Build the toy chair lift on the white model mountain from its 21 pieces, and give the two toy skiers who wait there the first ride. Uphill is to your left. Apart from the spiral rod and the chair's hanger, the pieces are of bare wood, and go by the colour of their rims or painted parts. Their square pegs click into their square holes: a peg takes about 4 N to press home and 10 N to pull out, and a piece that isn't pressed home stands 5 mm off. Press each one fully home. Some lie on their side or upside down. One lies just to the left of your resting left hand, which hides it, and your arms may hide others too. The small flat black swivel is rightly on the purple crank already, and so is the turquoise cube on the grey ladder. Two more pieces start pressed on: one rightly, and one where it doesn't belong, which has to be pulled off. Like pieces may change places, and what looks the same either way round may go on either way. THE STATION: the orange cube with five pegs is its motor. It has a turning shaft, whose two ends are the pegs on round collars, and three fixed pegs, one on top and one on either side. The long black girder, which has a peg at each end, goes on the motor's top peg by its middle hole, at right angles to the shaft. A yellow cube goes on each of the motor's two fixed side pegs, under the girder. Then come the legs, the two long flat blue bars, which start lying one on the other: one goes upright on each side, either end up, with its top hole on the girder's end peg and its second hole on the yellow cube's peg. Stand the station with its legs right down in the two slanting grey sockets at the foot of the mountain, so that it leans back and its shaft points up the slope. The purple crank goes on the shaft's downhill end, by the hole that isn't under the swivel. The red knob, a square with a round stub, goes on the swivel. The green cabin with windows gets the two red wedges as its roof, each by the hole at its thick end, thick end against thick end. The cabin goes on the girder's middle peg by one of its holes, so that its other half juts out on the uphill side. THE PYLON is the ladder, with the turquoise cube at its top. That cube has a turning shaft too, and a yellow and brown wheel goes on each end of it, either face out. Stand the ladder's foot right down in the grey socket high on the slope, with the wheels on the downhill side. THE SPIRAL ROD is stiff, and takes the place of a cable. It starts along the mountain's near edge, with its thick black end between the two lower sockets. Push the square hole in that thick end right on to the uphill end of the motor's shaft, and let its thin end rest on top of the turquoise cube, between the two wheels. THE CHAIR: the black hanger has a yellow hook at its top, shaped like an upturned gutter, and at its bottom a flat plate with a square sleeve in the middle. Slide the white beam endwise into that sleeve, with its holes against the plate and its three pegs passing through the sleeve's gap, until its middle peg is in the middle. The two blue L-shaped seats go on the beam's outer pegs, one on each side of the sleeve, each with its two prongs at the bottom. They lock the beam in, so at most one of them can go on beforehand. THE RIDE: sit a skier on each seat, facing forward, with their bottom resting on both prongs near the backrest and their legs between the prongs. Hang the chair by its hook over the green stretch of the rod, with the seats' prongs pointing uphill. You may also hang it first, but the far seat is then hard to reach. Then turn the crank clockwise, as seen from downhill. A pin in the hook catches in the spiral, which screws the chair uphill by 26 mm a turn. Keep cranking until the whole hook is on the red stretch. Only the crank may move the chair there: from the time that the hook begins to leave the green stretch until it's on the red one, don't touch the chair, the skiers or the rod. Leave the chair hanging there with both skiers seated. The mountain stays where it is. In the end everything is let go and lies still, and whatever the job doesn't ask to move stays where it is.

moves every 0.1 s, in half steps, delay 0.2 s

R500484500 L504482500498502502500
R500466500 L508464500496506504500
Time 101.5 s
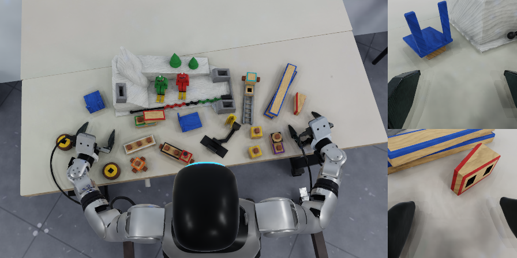C572 R584751340464540584589489544082e578720263 L426749333523524594596510473082e443725257

R501460510494514504500 L532452506487522511500
R505462522488528505500 L549448513481534517500
R502470528482538507500 L567458512473544521500
R504476528478542507500 L572468510469544520500
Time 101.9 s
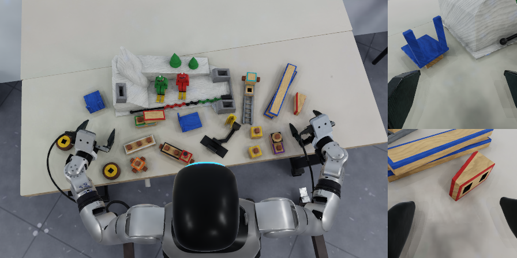C572 R584747341467542584591490541082e579718262 L428744333529530591593514466082e440723255

R504478530478544507500 L572472508469546522500
R504480528476544507500 L572476508469546522500
R506484528472548506500 L568484506467546522463
R505486526470550508500 L566492504465544524463
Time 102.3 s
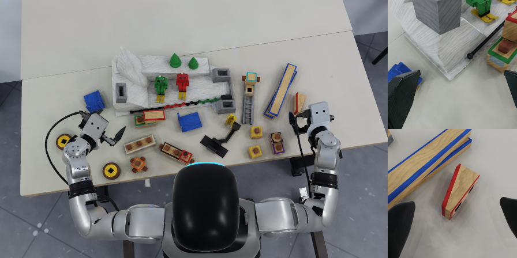C572 R585743346486552584598496519082e579718266 L440737335546550573577518439082e434715260

R503514516474538507464 L562500501465544526476
R504542504480526505464 L562504499465544526495
R506538498488514501477 L558510499465544526500
R502518502496506500495 L552514499462542528500
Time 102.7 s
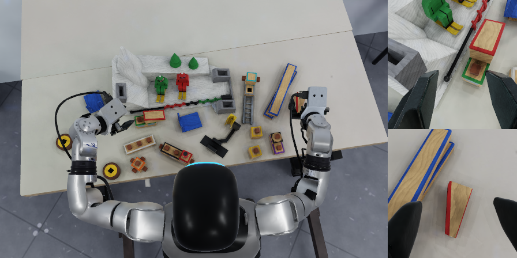C572 R585743351505564576600501492051e575718277 L455732338557569544549514414045e434707273

R502500504 L552522499464540528500
R500498504 L550524499464540528500
R498496504 L528520498477524519500e530478546
R498496504 L506512498487510511500e511482521
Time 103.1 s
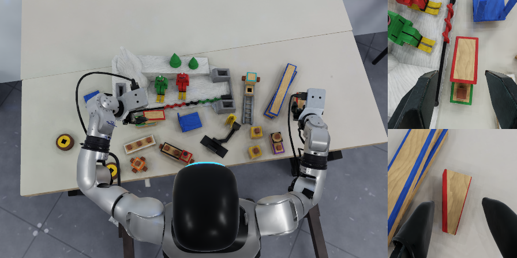C572 R585746351507566575599502490046e574719278 L465733338555582518526504403045e438703285

R498498504 L494504498
R498498502 L504496504
L504490508
L504488508
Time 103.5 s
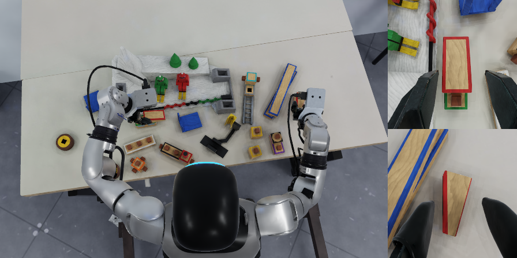C572 R585745351507566575599501490046e574719278 L467736337549587506518497402045e441701289

L502492506
L502496504
L502496502
L502496502
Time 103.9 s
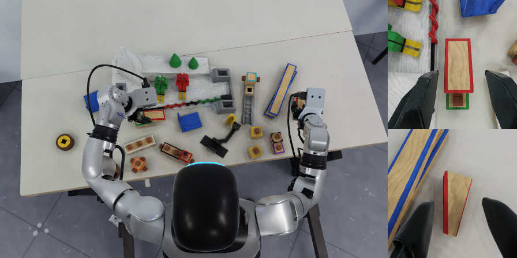C572 R585745351507566575599501490046e574719278 L467735338549587507518498402045e441701290

hold
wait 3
R503510514 L506516502
R505518526500502500500 L512530503502500500500
R507520524 L510530503
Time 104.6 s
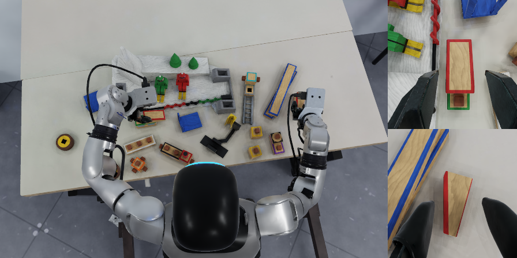C572 R585745352507565575599501490046e574719278 L467735338549587507518498402045e441701290

R507520518 L506530502
R505518518 L510526503
R503516518 L508528500e500498500
R503516516500500500500 L504526500e498494500
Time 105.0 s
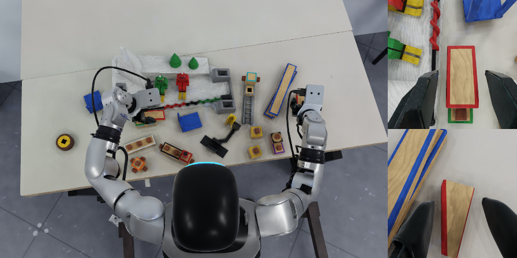C572 R586748356508565575599501489046e573718281 L470739339551586508518499402045e442702290

R501512510 L502520498
R501510510 L504518498
R499510512 L504516498
R499510514 L506518500
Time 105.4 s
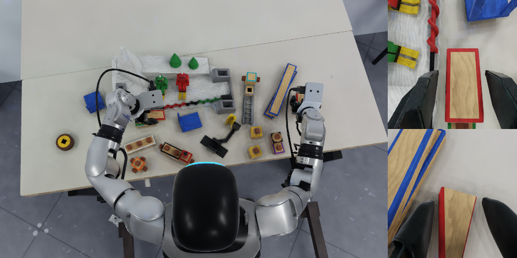C572 R587750358508565575599501488046e572717283 L471742339550586509518499402045e442702290

R499510512 L504518498
R502508506 L502514498
R500504502 L496510498
L496508498
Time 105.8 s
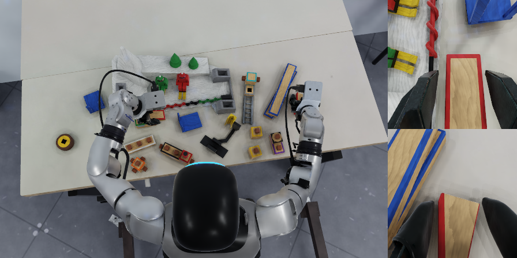C572 R587752360508565575599501488046e571717285 L472744339550586509518500402045e443703291

L496508498
R498500502500500500472 L498508498500498502472
R498500502500500500472 L498506498500498502472
R498500502500500500483 L498502498500500502483
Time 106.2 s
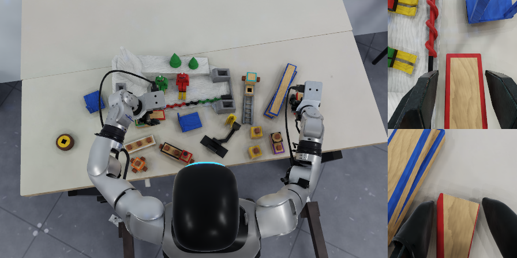C572 R587752360508566575599501488040e571717285 L472745339550586509518499402040e443703291

R500500502500500500487 L498502498500500500487
R500500500500500500487 L498502498500500500487
R500500500500500500487 L500502498500500500487
hold
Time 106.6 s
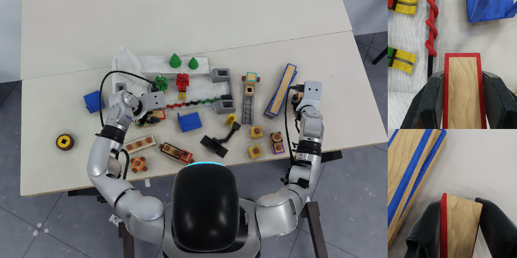C572 R586752360508566575599501488032e571717285 L472745339550586509519500402031e443704291

hold
hold
hold
R500482500 L500486500
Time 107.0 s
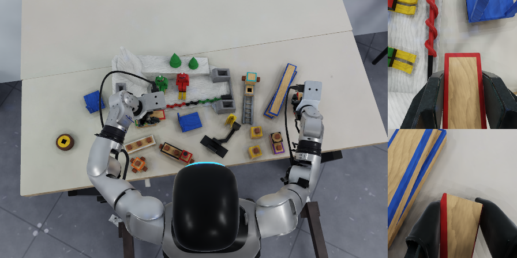C572 R587752360508565575599501488032e571717285 L472745339549586509518500402031e443703290

R500464500 L500470500
R495456486500486500490 L484456497502492500490
R489456475502470500490 L468448498504484498490
R480474461500452500490 L436460491504468496490
R469494452500442502490 L415480483502454496490
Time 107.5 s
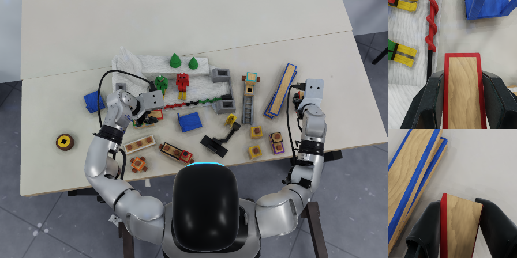C572 R587747359506566575600499493032e573715284 L470742338548587510522499402031e441702289

R465502450500436502490 L395490482504446496490
R465500452502436502490 L393488484506444494490
R467498452502436500490 L398486489508446494490
R471502448502436500490 L406484493508450496490
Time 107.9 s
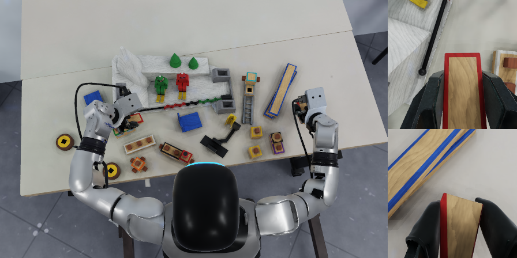C572 R583747350481567572597500526032e580712276 L453741334543588521548497412031e434699280

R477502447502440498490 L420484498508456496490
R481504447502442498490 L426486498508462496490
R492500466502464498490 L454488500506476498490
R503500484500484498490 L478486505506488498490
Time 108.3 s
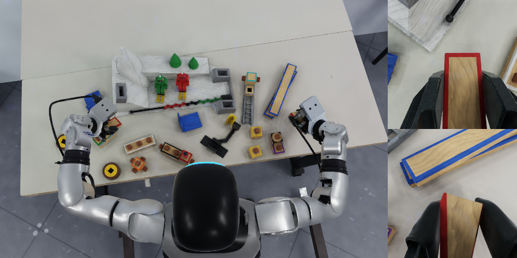C572 R576747341454566560580501560032e584709271 L437741330536587533571498429031e430697273

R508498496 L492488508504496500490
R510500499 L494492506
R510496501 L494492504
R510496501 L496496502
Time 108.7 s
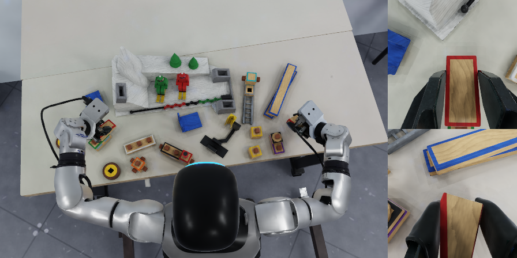C572 R575748338448566553572500570032e584709270 L434740331534586537576498435025e430696272

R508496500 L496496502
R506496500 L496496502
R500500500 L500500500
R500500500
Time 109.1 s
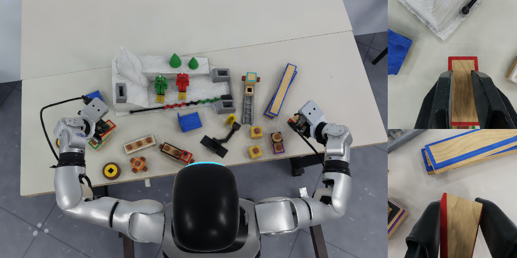C572 R576747338448567554572500569032e585708270 L433740331534586537576498435018e430696272

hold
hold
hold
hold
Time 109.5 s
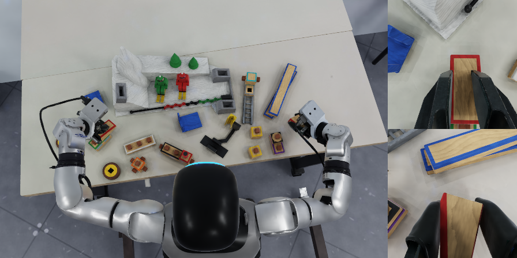C572 R576747338449567554572500569032e585708270 L433740331533586538577499436018e430696272

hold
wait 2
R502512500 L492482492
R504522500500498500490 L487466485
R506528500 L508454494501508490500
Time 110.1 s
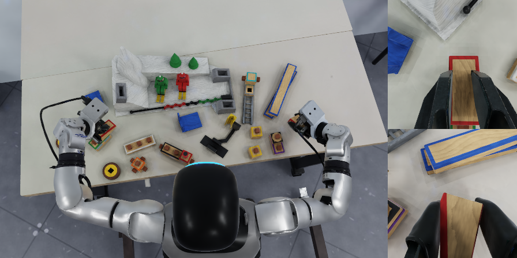C572 R576747338448567554572500569032e584709270 L433739330533586538576499436018e430695271

R502528500 L540452510503516480500
R500518500 L575462516510520464540
R498510500 L592480507514520455540
R496504500500498500515 L585490493521512451535
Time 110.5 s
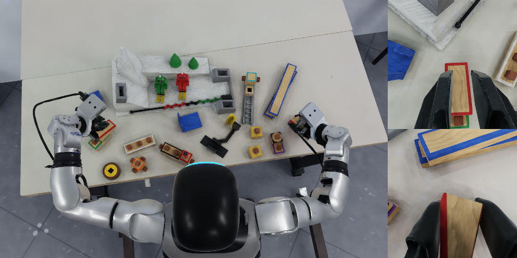C572 R577751338448566554573500569032e583710271 L436732331541583538572495431024e429693270

R496502500500498500515 L569486486526502455515
R496502502500498500511 L541484478526494465505
L529476484528490471500
R504484494 L513480481527488479500
